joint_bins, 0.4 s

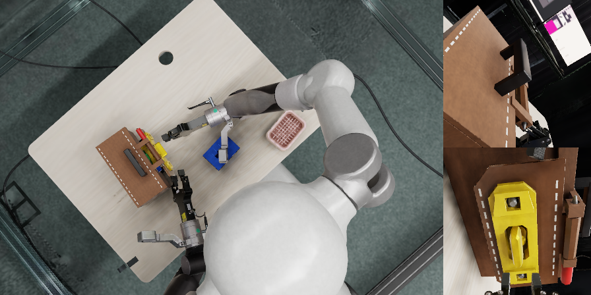R joints 41 26 -105 -51 -42 -18 -54, 380 25 80, 32 95 -5, 10 2 99, 23. L joints 7 47 74 -103 -86 -48 -4, 262 81 127, 87 -44 -23, -6 -55 83, 49. Camera 182 -22 1421, 5 -4 -100, -67 -74 0

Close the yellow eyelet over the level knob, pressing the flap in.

124 120 128 144 126 122 116 82 128 128 128 128 128 128 128 181
